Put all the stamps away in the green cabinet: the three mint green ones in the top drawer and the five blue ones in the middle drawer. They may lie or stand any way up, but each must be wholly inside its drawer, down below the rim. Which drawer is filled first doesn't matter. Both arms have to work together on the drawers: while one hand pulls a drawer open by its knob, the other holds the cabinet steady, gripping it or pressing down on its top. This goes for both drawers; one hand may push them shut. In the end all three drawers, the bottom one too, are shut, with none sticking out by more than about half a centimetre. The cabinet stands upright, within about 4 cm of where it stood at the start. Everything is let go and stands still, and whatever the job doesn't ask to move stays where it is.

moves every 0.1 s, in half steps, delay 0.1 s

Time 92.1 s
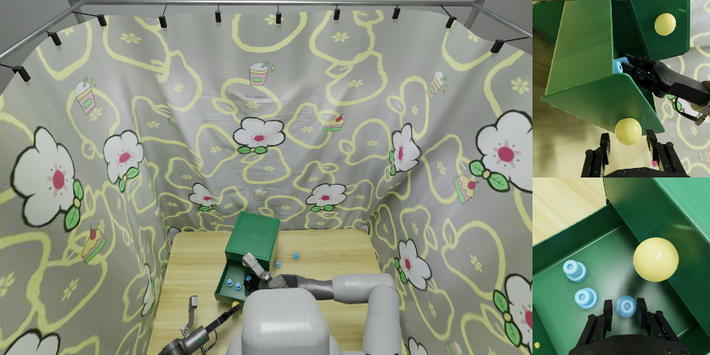C548 R486783362453575546570500572029e599716325 L476785335574521564533406492045e418734222

R516440493
R535446482502498502500
R551460478502496500509
R557468479502498500509
R563480485500498500505
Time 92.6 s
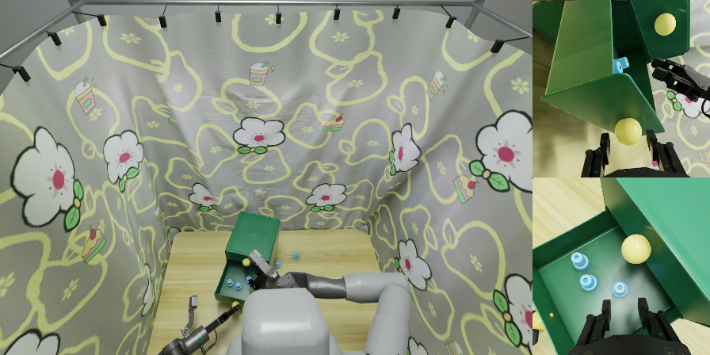C548 R497772358451574546568500573037e609710321 L476785335574521564533406492045e418734222

R566488493
R568498509
R565504515500498500500
R561512529
R558516539502498498500
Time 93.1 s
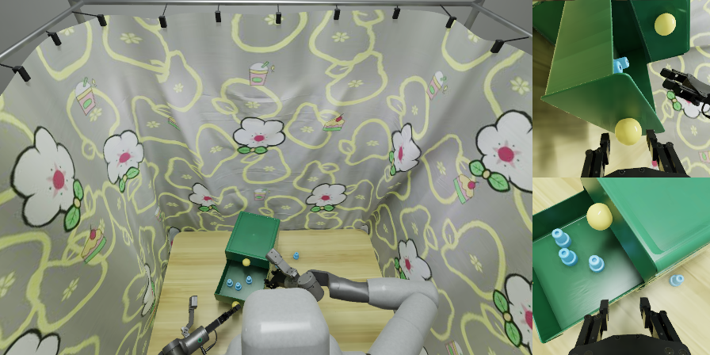C548 R511772361450574544567501575037e620705314 L476785335574521564533406492045e418734222

R554522546
R550524550
R544526552500500500500
R542524554
R544526554
